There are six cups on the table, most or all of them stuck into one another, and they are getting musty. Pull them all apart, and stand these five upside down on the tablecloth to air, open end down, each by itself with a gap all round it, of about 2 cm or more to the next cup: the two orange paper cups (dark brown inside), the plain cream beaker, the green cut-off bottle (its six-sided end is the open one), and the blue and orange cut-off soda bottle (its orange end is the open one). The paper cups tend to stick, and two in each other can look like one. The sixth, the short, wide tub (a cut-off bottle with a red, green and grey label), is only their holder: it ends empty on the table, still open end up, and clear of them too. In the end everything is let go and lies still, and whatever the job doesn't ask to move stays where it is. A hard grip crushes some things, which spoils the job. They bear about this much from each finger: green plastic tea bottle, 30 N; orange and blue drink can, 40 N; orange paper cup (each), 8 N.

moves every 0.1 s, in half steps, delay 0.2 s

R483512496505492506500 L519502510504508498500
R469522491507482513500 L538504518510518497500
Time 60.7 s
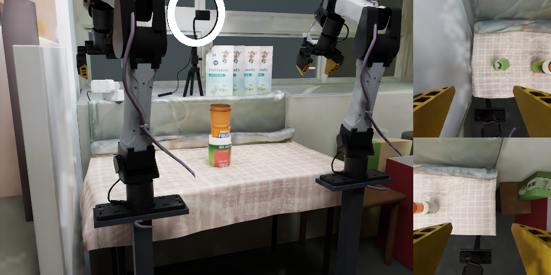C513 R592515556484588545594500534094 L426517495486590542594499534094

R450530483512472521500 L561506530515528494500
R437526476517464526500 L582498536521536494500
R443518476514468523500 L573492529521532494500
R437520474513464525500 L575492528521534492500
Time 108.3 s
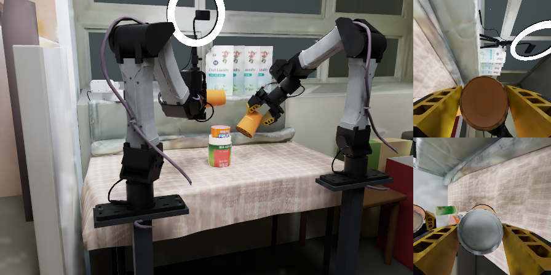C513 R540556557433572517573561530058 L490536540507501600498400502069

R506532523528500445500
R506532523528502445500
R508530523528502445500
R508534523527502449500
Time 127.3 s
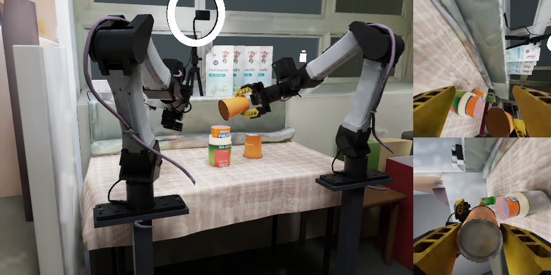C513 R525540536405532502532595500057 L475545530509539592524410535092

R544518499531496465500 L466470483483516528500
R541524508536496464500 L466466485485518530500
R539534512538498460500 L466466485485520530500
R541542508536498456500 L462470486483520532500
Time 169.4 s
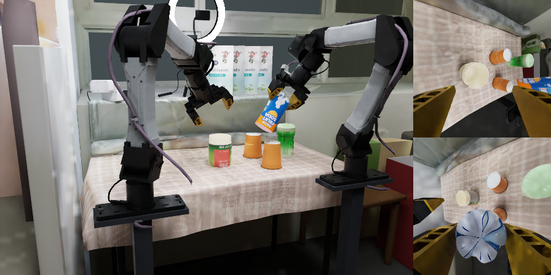C513 R558540537445581520583549527063 L504550530532581550587454518093

R580544496520500464500 L508502521500508540500
R585564487512502463500 L510502519500508538500
R587572487510502463500 L510504517498508536500
R589574485510502463500 L512504517498508538500
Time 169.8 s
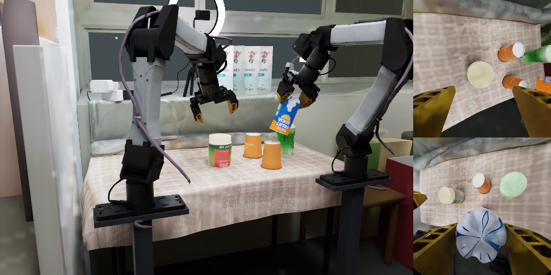C513 R567542536460586530589529534063 L505551531517588544596475514093

R567556489507502471500 L512504517499506528500
R560554494507502473500 L512514519500504524500
R554556496506502477500 L512524519502502522500
R554560494504504477500 L514530519500502520500
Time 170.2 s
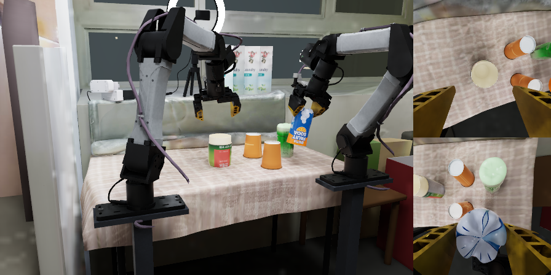C513 R578550534474590535592513536063 L506551531505591540599490511093

R546550495504504481500 L516528514500504518500
R532544499503504486500 L514526517501502514500
R522542502501504492500 L514524517503502510500
R516540502497504494500 L516526516503502508500
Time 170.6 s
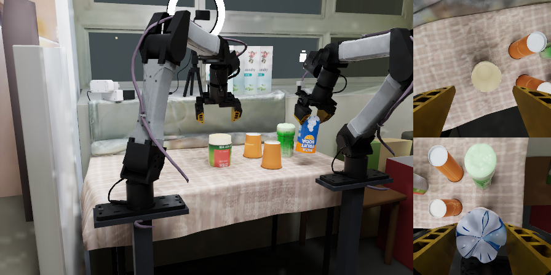C513 R584556534482591538593504536063 L506555532499592539599497510093

R514540501495504494500 L514530515501500508500
R512536501498504496500 L513534511499500508500
R512538499498504496500 L513538509499500508500
R514538497496504496500 L511538509499500508500
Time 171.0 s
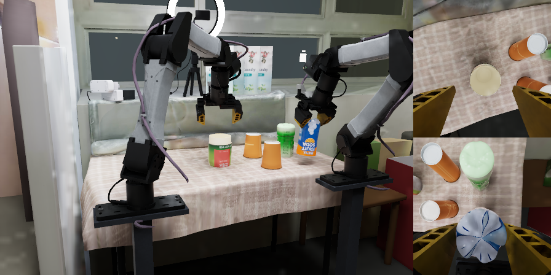C513 R584559535483590540593502537063 L507557534499592540600497509093

R514536497496506496500 L510538503499500508500
R514530495496506496500 L508536499497500508500
R513526493496506496500 L506536495495500511500
R513522493496506496500 L506534495495500511500
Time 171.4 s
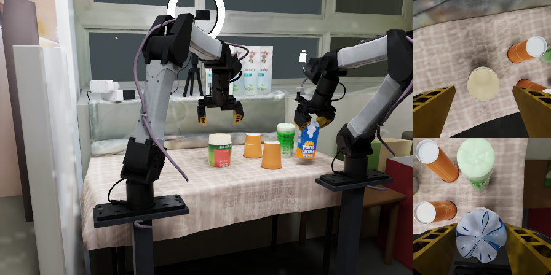C513 R584561536483590540593501537063 L508558536500591542599496509093

R513522493496506496500 L506534497495500509500
R511522493496506496500 L506532497495500509500
R511522493496506496500 L506532495495500509500
R511522493496504498500 L506532497495500509500
R511520493496506498500 L506532497495500509500
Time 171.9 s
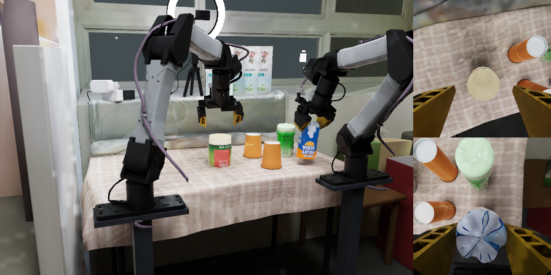C513 R584562536484590540593500537063 L508558536499591542599496509093

R509520493496504498500 L506532495495500509500
R509520493496504498500 L506530495495500509500
R509520493496504498500 L506530497495500509500
R509520493496504498500 L506530497497500508500
R509520493496504498500 L506530497497500508500
R509516493 L506530495495500509500
R508510495 L506532495495500509500
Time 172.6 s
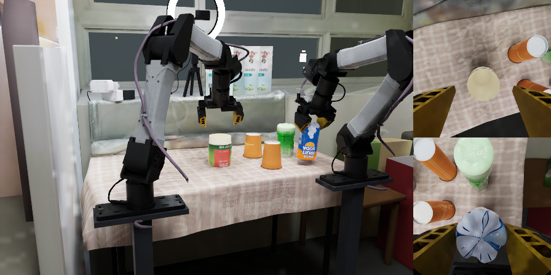C513 R585563536484590540593500537063 L508558536499591542599496509093

R504504498 L506530495495500509500
R502504500 L506530495495500509500
R502504500 L506530495495500509500
R502504500 L506530495495500509500
R502502498 L506530495495500509500
R502502498 L504526498497500508500
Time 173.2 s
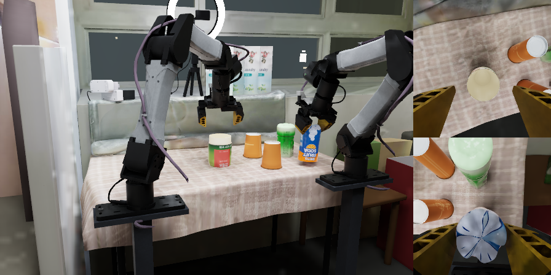C513 R585564535485591539593500536063 L508559536499591541600497509093

R502502500 L500514498
R502504498 L498504500
R502504498
R502504498
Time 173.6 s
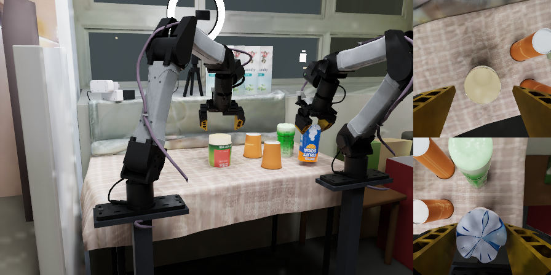C513 R585564535485591539593500536063 L509562535497592540600500509093

R502504498
R502502500
hold
R502514500 L500520498
R502526500 L500538498
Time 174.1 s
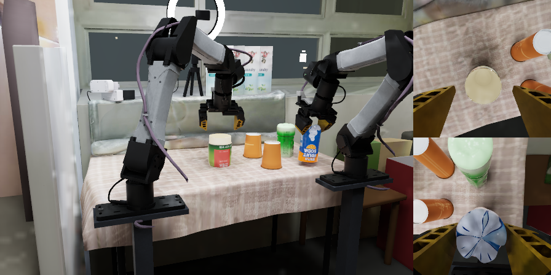C513 R585564535485591539593500536063 L509562536496591540600501509093

R504530498 L498552498
R504526496 L498556496
R504514498 L498540498
R504510498 L498524498
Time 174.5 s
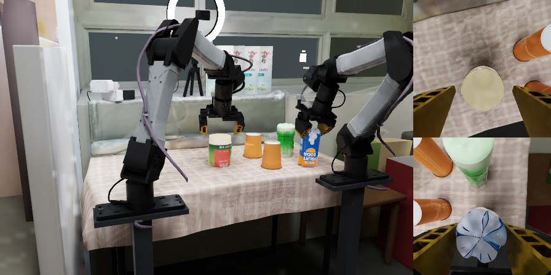C513 R585568535485591539593500536063 L509567536496591541600501509093

R504510496 L500508500
R504510496
R504508496
R504508496
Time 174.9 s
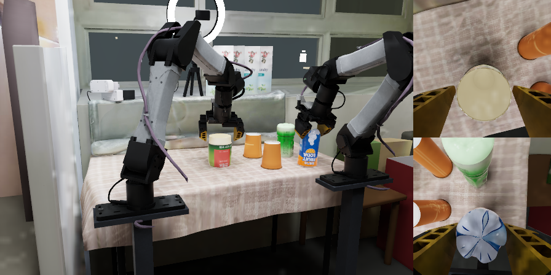C513 R585568536484590540593500536063 L508571535495592540600501509093

R504508496498502500531 L500500500500500498475
R504508496498502500531 L500500500500500498475
R504506498498502500516 L500498500500500498488
R502504498 L500498500500500498495
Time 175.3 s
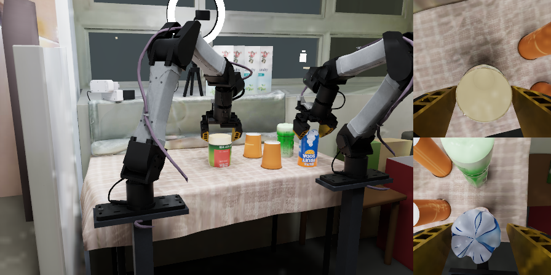C513 R585569535485591539593500536086 L508572535495592540600501509076

L500498500500500498495
L500498500500500498495
R497462508504502502500 L507464511508500495505
R494420519508502503500 L512428523513500491500
R492406521511502505500 L512424523513500491500
R491416525515502507500 L515422525515500490500
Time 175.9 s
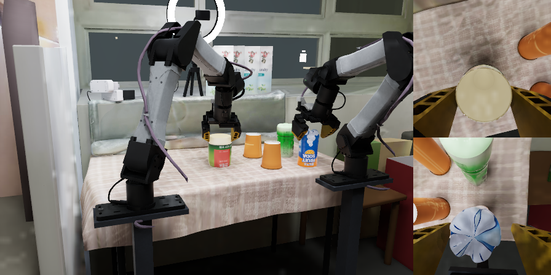C513 R586568535485591538593500536094 L508571535495592540600501509073

R495444511506502503500 L512432519513500491500
R499456506 L510436515511500491500
R497456508506502503500 L510436515513500491500
R497460508506502503500 L510434517513500491500
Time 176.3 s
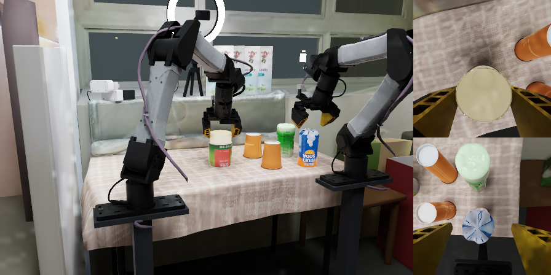C513 R585558536484590541593500536094 L509569536495592540600501509073

R497462506 L510434517513500491500
R497460506 L510432517513500491500
R497462508 L510434517513500491500
R497468508 L510436517513500491500
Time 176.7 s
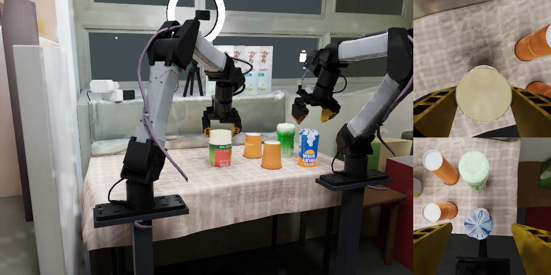C513 R585555536484590541593500536094 L509568536495592540600501509073

R497474506 L510438517513500491500
R497478506 L510440515513500491500
R497480506 L510440515513500491500
R497478506 L510442515513500491500
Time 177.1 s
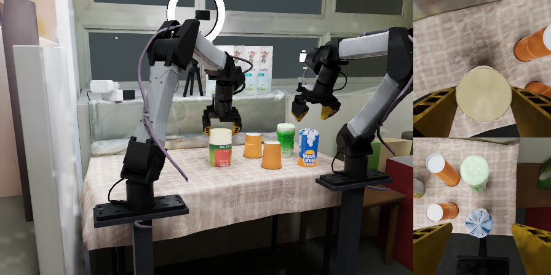C513 R585553536484590542593500536094 L509567536495592540600501509073

R497478506 L508442515513500491500
R497478506 L508442515513500491500
R497478506 L510442515513500491500
R497478506 L508442515513500491500
R498484504 L508442515513500491500
R500492502 L508442515513500491500
L510442515513500491500
L510442515513500491500
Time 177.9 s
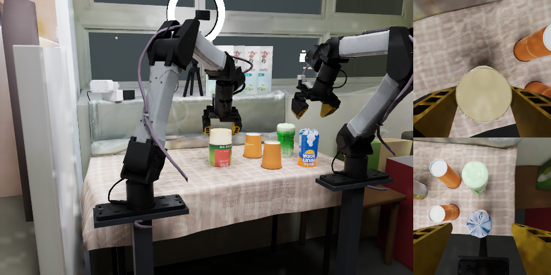C513 R585551537483589543594500535094 L509567536495592540600501509073

L507446513511500491500
L505454512509500493500
L505458510509500493500
L505458510509500493500
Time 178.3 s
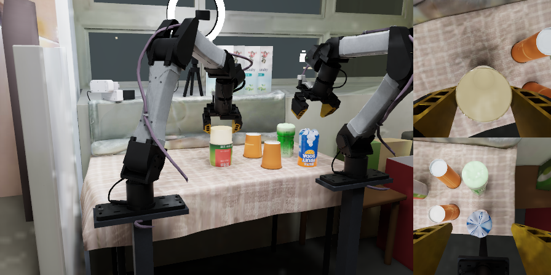C513 R585551537483589543594500535094 L509565537496591542600500509073

L505458510509500493500
L505460510509500493500
L505460510507500493500
L505466510508500495500
L505472508506500495500
L503476506506500495500
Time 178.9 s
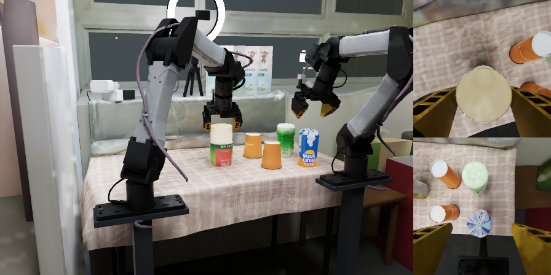C513 R585551537483589543594500535094 L510563537497590543600499509073

L503476506506500495500
L503476506504500496500
L503476506
L503476506506500495500
L505478506506500495500
L505478506
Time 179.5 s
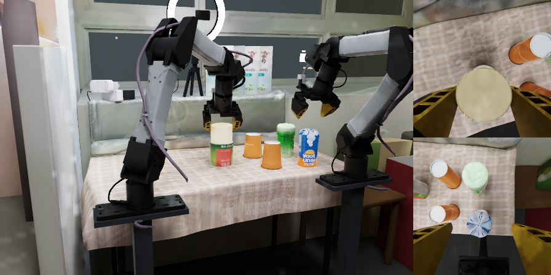C513 R585551537483589543594500535094 L510562537497590543600499509073

R476482504495498509500 L502456504
R453464511492498517500 L500434504
R425466518489498529500 L503414506506500495500
R407480514484496536500 L505406508507500493500
R416492507483496534500 L505422508509500493500
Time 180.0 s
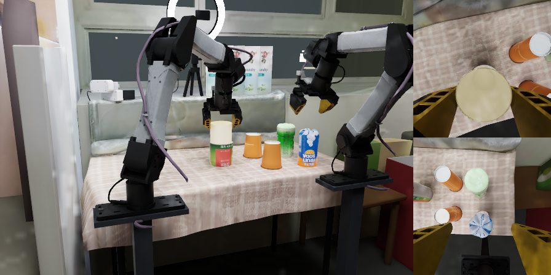C513 R582547539481589542594504534094 L509559536497591542600500509073

R412490507484496536500 L503428506507500493500
R406486508484498540500 L500430502506500495500
R410486509484496538500 L500432504506500495500
R416492503478496542500 L487440507507500489500
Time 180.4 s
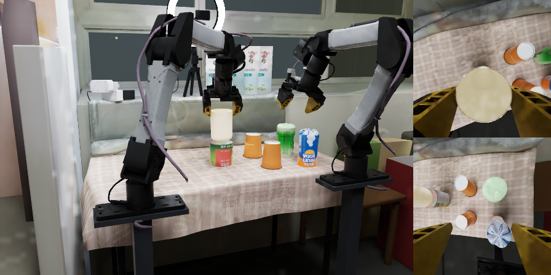C513 R571546543468588535592520533094 L509549536497590543600499509073

R420492500477496549500 L471446509506498483500
R421490498475494553500 L453458509507498469500
R429492493474494555500 L437464511508498459500
R435494493472494555500 L446486500503500455500
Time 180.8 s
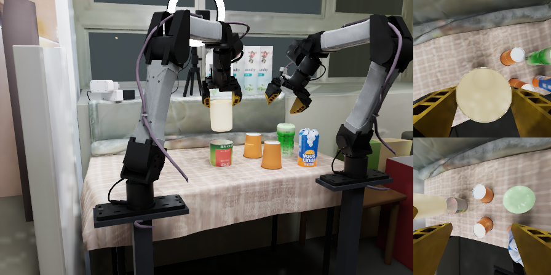C513 R559544546451582529586540531094 L508541537502589546599493510073

R440500488470494555500 L469510489499504454500
R442508484465492554500 L490526485495506452500
R444508482463492554500 L496528482493506452500
R444506482463492554500 L494520485497502450500
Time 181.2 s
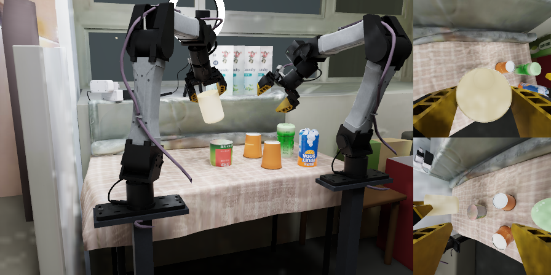C513 R548540550427565524569567527094 L498537540521582554594467513073

R448506479463492552500 L494512485498500446500
R453510477461492552500 L492504483500500444500
R457514476457490551500 L494500485500500442500
R467520471455490547500 L500498482500502444500
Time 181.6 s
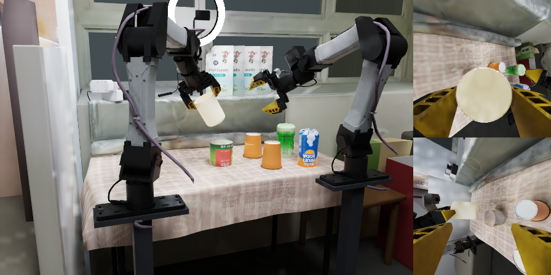C513 R540537552413545520549584525094 L495539541537574557584448513073

R475524470452488543500 L504500481500502446500
R477526468452488543500 L508502479500502444500
R477528470452488543500 L506502479498502442500
R466534467451488529500 L506506479496502444500
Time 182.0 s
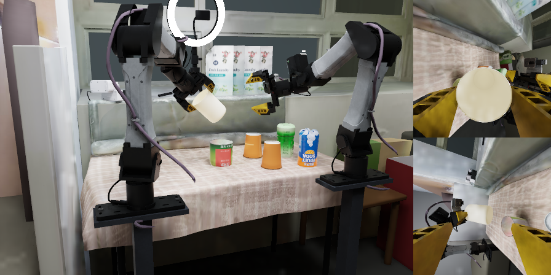C513 R535534554403518516521596520094 L494537542553557563567427510073

R456538466450488517500 L506506477495502448500
R456532468461490510500 L506508477491504457500
R463528474472494503500 L502508478490504465500
R470528481480498498500 L500506482493502471500
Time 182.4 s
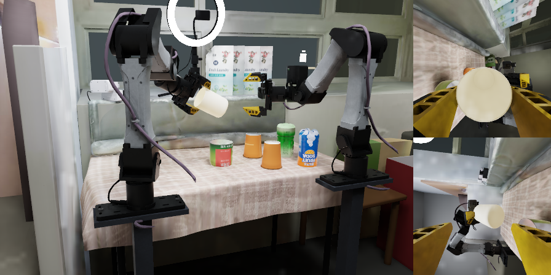C513 R528533552400499510500600507094 L494537542565536567544410506073

R472522485488500497500 L500508484493502475500
R475518489494500497500 L499508486494502479500
R477514490 L497510486494502483500
R477510492 L497512488494502485500
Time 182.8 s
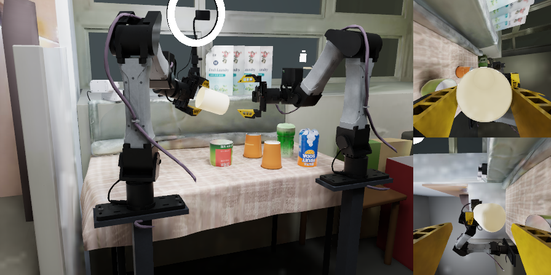C513 R524535551400500509500600499094 L495536541568527568532405506073

R475506493 L497514488494504485500
R479506494 L495514488495504488500
R485506493 L495518490496502478500
R489508495 L495518490498500466500
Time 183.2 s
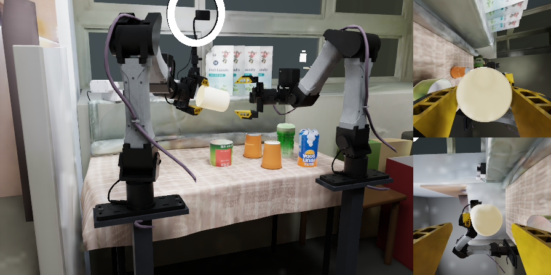C513 R522535550400501509501600499094 L495535541569522569526404504073

R491506493 L493528493494500458500
R491506493 L491548493483500455500
R491506491 L493554495477502468500
R491506491 L494550497474502481500
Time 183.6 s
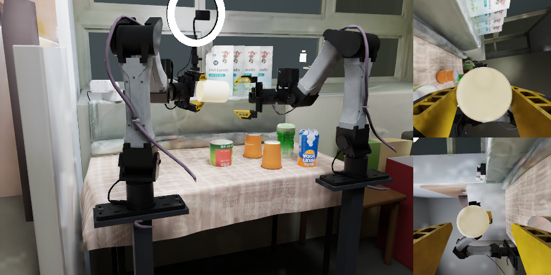C513 R521535550401501510501600499094 L494530540571502571511401492073

R491506491 L494538497481502492500
R491506491 L494530497488502497500
R491506491 L494530497490502499500
R491506491 L494530497492502499500
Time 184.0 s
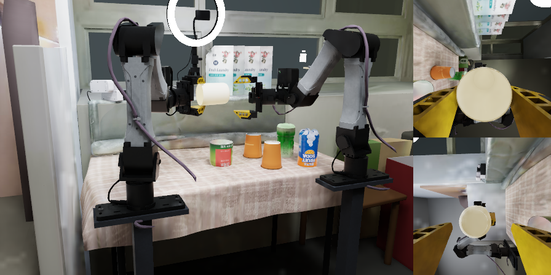C513 R521535550401501510501600498094 L494533540571499571500400499073

R493506495 L494530497492502499500
R498506498 L494530497492502501500
L494532497492502501500
L494532497492502501500
